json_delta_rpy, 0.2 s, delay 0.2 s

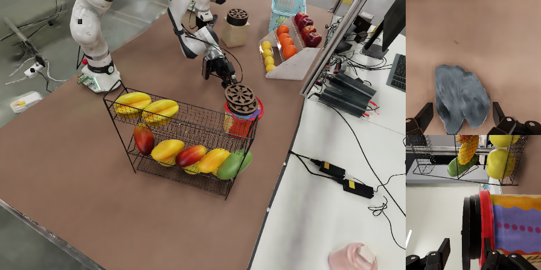R 659 -373 186, 75 -66 -2, -2 0 -100, 50. L 228 118 14, 1 -1 -100, 20 -98 1, 86. Camera 855 -1143 871, -23 54 -81, 88 47 6

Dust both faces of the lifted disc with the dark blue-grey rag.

{"right": {"position": {"x": 0.0, "y": -0.6, "z": -0.4}, "rotation": {"roll": -0.1, "pitch": 0.2, "yaw": -0.1}, "grip": 0.07}, "left": {"position": {"x": 0.2, "y": -0.4, "z": -0.1}, "rotation": {"roll": 0.1, "pitch": 0.0, "yaw": 0.1}, "grip": 0.50}}
